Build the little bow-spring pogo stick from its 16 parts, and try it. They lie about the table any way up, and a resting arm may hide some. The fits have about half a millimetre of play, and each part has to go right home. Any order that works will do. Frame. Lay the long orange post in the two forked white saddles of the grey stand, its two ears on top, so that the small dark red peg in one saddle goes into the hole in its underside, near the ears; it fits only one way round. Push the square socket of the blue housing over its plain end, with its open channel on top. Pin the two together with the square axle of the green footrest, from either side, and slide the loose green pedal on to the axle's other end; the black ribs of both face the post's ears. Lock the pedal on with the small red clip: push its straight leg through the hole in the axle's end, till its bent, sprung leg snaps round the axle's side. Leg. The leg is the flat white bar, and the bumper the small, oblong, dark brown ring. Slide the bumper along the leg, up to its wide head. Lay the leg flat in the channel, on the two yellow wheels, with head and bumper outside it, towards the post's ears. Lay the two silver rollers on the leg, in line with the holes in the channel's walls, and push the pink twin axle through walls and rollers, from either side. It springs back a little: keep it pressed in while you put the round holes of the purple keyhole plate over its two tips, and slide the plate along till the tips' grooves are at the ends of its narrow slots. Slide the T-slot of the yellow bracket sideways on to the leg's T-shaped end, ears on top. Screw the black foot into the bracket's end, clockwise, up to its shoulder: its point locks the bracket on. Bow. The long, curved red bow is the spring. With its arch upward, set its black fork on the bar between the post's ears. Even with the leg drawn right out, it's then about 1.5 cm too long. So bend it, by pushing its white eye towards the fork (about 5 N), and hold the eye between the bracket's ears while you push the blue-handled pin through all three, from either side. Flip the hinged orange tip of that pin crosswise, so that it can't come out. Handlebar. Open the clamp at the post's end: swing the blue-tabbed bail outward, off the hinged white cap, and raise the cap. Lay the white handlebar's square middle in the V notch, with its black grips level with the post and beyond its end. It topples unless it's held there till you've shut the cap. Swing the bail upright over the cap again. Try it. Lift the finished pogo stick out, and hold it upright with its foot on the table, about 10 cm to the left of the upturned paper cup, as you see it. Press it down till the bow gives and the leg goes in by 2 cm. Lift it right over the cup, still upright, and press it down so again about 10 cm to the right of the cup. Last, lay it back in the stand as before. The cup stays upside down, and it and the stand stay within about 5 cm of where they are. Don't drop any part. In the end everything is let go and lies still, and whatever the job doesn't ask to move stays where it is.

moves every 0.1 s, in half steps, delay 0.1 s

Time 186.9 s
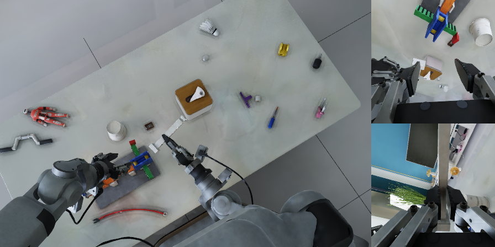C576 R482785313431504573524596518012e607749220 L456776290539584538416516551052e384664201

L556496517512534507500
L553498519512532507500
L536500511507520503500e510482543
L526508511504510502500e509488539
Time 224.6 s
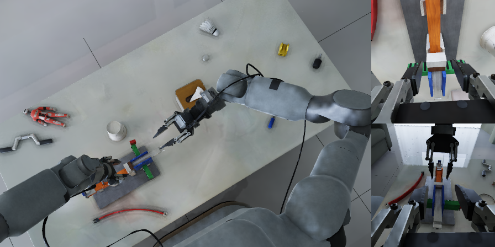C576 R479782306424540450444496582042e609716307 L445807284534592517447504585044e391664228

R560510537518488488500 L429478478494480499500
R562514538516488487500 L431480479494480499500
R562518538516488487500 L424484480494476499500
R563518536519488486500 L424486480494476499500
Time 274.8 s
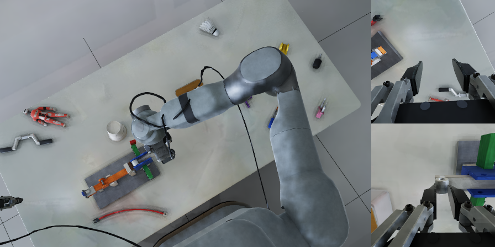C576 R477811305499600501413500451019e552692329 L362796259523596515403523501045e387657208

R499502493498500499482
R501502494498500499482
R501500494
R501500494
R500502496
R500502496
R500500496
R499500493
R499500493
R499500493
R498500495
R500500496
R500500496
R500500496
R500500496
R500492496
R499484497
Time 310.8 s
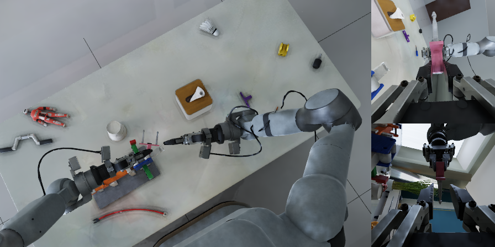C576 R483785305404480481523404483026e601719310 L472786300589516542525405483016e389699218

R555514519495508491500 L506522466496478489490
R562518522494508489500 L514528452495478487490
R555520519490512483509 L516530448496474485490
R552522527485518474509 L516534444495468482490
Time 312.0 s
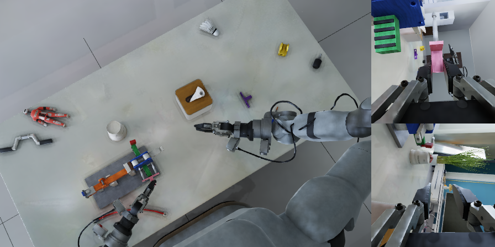C576 R510795322404525515476403505035e626697301 L473809278554502584502400501016e397725195

R523506517490514483500 L497524503e518524479
R534514523487518475500 L498504504e506508476
R539510530487520475500 L496498505
R534506532487522475500
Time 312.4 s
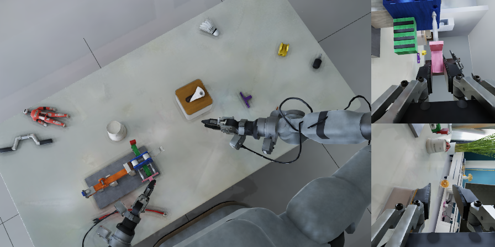C576 R518799327412542523461410518035e631690296 L472812278553502585501400501016e401730194

R533508534488522473500
R531506533487520475500
R531506533487520475500
R532506536490522474500
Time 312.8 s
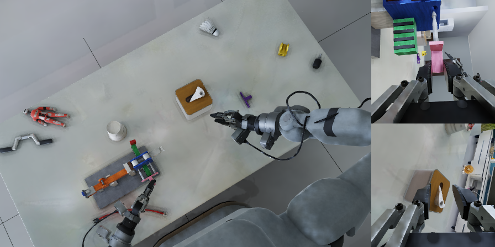C576 R527803333428563530447423534035e635685293 L472812278552502585501400501016e401730193

R531506533489522476500
R531508533487520475500 Le502502486
R532510536488520473500 Le502502486
R530508537490522474500
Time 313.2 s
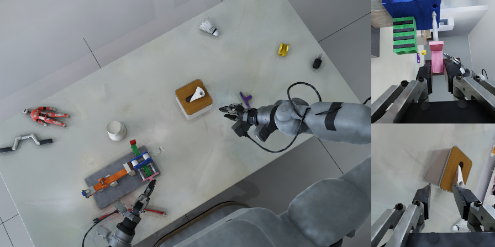C576 R535806340449579533439439551035e635683292 L472812278553502585501400501016e401730192

R529510534487520475500
R529510534487520475500
R532512542490522474500
R532514538488520473500
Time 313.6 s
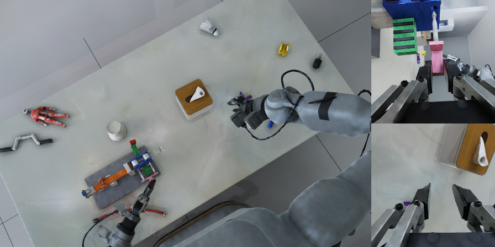C576 R543810346471591531437458566035e632685297 L472812278552502585501400501016e401730191

R534516538488520473500
R534514543490522474500
R535518541488522473500
R536518542488522473500 Le503502488
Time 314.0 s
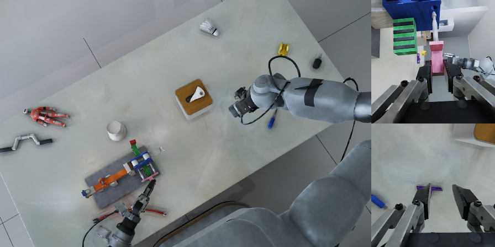C576 R551814352496597523442479578035e624689304 L472812278552502585501400501016e401730191

R538522543488522473500 Le504502486
R535522539489522476500
R526516526494514484500
R521520516496508489500e480520511
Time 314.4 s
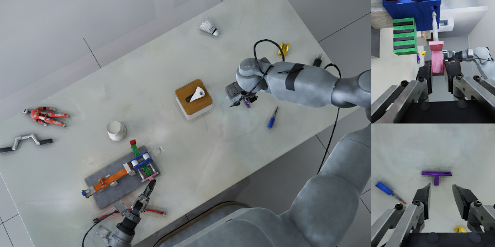C576 R557818359513598516450493587035e615693312 L472812278552502585501400501016e401730190

R520526509497506492500
R511526509498506495500
R509520508498504495500
R508514506498504495500
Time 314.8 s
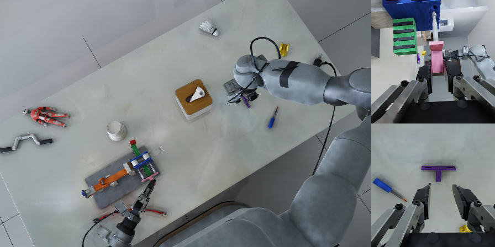C576 R560822360519597513453497588035e612696313 L472812278552502585501400501016e401730190

R509514504
R510516502497502497500
R509516499497502497500
R509516499497502497500
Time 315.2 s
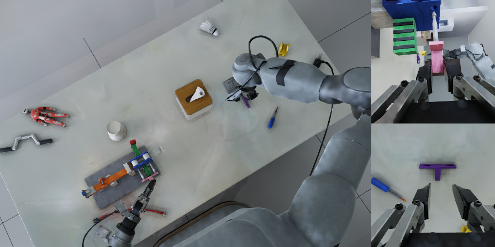C576 R561825362520597512454499589035e610698314 L472812278552502585501400501016e401730190

R508512497
R506506496 Le502502490
R502504494 Le502502490
R502504494
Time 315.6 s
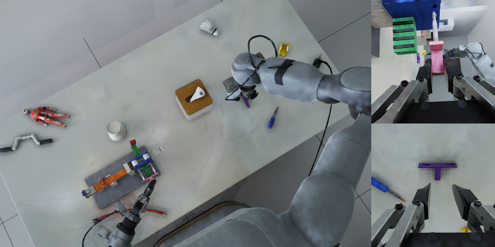C576 R562825362521597512455499589035e609698315 L472812278553502585501400501016e402731189

R502504494
R502504494
R502504494
R502502496
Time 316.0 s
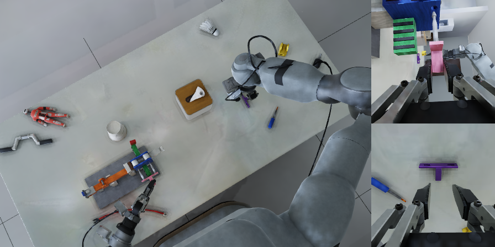C576 R562826362522597511455500589035e609698315 L472812278552502585501400501016e402731188

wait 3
L499500502
L501498503
L498498504
L497498507
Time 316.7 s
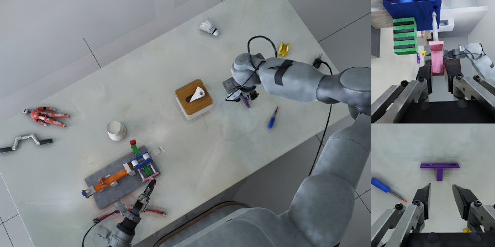C576 R562826361522597511455500589035e609698315 L473812278553502585501400502016e402731189

L494498508
L493498510
L493500512
L493500512
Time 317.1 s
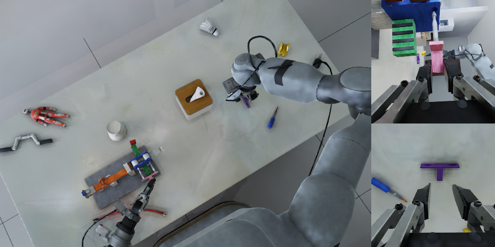C576 R562826361522597511455500589035e609698315 L472812279553502585501400502016e402730189

L493500512
L494500513
L494500513
L493500512
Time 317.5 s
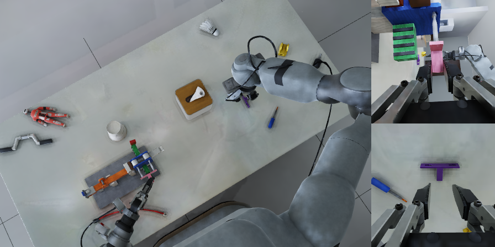C576 R562826361522597511455500589035e609698315 L471812280553501585500400501016e401730189

L493502510
L493502510
L494502508
L495502507
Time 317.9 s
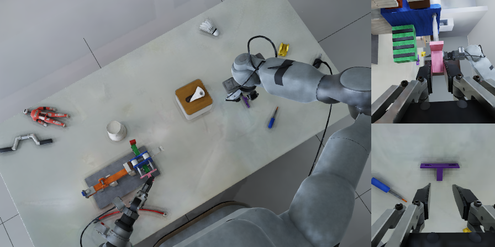C576 R562826361522597511455500589035e609698315 L471812281553501585500400501016e401730190

L495502507
hold
hold
L498500504
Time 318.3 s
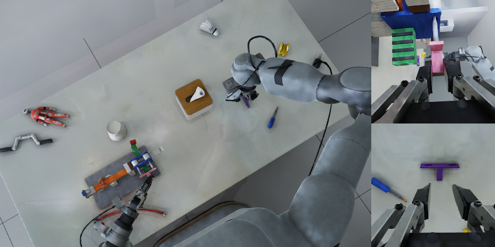C576 R562826361522597511455500589035e609698315 L470812282552502585501400501016e401730190

L498498506498500499490
L497498507496500498490
L496496505494500498490
L496498505
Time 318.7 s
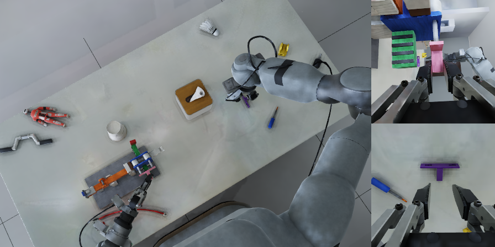C576 R562826361522597511455500589035e609698315 L470812283552503585500400504016e401730190

L495498507
L494500508
L493500510
L493500510
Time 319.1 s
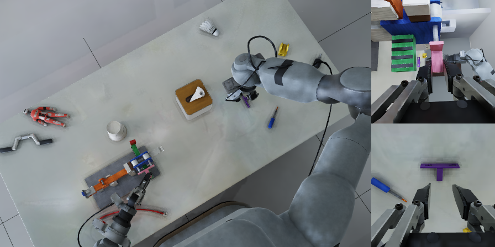C576 R562826361522597511455500589035e609698315 L469812285553504585499400504016e400729191

L493500510
L497500507
L498500504
hold
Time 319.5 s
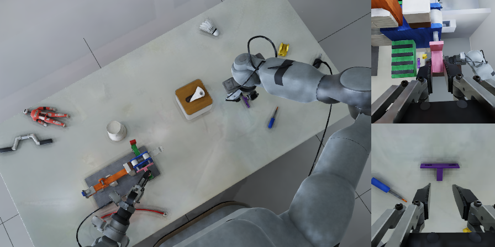C576 R562826361522597511455500589035e609698315 L468812286552504585500400504016e400729191

hold
L498500506
L494500508
L493500512
L492500514498500499490
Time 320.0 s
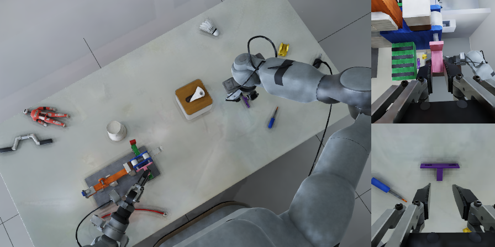C576 R562826361522597511455500589035e609698315 L467812287553503585499400504016e400729192

L493500512
L493500510
L495500507
L496500505
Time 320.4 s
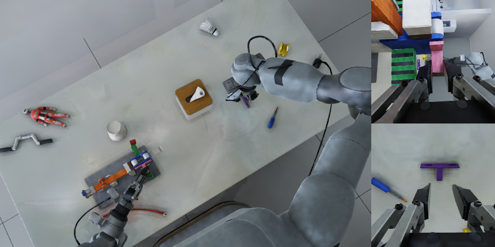C576 R562826361522597511455500589035e608698315 L466812289553504585499400505016e400728193

L498500504
L498500504
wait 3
R506524502
R510542507
R516548503
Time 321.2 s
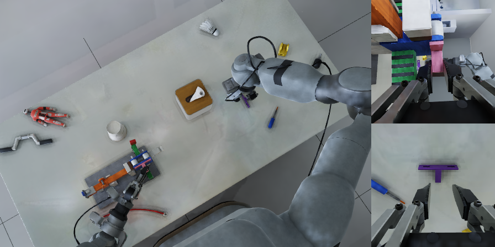C576 R562830362521597511454500589035e607700315 L466812289553504585499400505016e400728193

R516532503
R513526501
R509524504
R508522501
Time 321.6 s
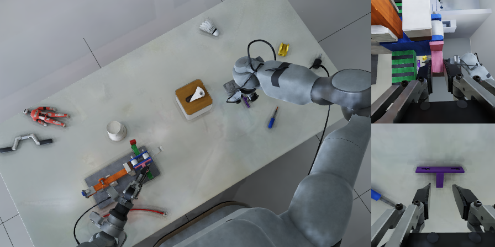C576 R564836363521597511455500589035e606703315 L466812289553504585499400505016e400728193

R508516501
R506514501
R506516502
R506518502
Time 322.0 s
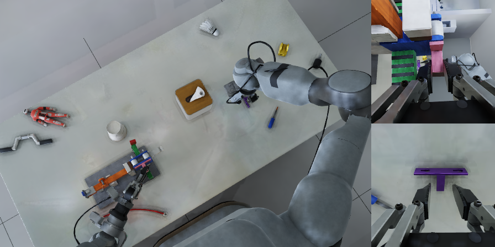C576 R565838363522597511455500589035e604704315 L466812289553504585499400505016e400728193

R506516501
R504510500
R502506501502502501465
R502502501502502501465
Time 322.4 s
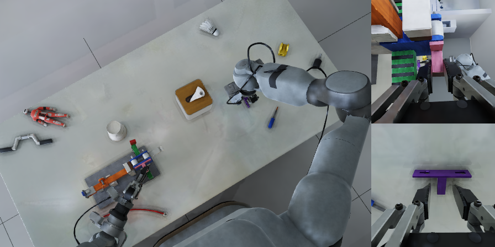C576 R565841363522597511455500589023e604705315 L466812289553504585499400505016e400728193

R503500499500502500477
R502500501500500500490
R503500503500500500490
R503500503500500500490
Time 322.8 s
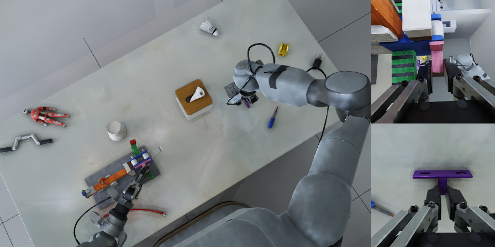C576 R565841363521597511455500589011e604706315 L466812289553504585499400505016e400728193

R503500503
hold
hold
hold
hold
